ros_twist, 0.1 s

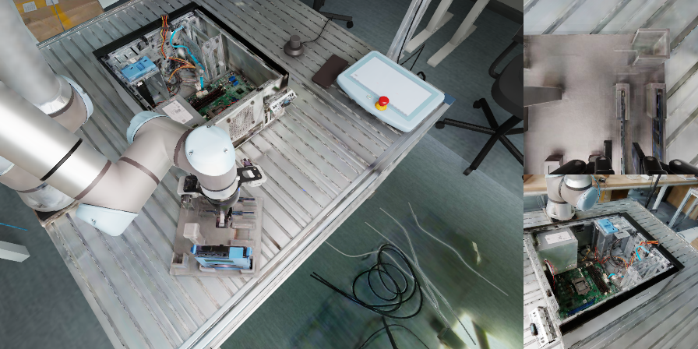R 299 -378 33, 0 0 -100, 70 71 0, 24. Camera 195 -617 728, 31 33 -89, 74 -67 0

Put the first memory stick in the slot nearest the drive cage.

twist: {linear: {x: 0.000, y: 0.000, z: -0.006}, angular: {x: 0.00, y: 0.00, z: 0.00}}
gripper: {position: 0.000}
